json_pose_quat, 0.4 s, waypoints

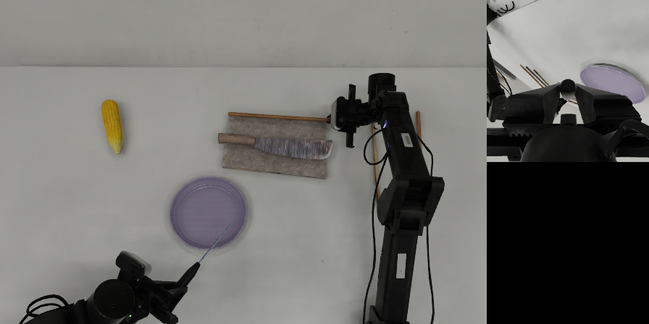R 576 -252 38, 37 52 -77, -92 7 -39, 10. L 95 127 147, 38 -65 -65, 45 75 -48, 20. Camera -3 -10 892, 46 1 -89, 1 -100 -1
{"right": {"position": [0.576, -0.252, 0.038], "rotation": [0.335, -0.680, 0.651, 0.048], "gripper": 0.010}, "left": {"position": [0.095, 0.127, 0.147], "rotation": [0.270, 0.157, 0.896, -0.316], "gripper": 0.020}}

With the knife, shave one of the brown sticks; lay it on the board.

{"right": {"position": [0.575, -0.253, 0.026], "rotation": [0.329, -0.679, 0.654, 0.053], "gripper": 0.025}, "left": {"gripper": 0.000}}
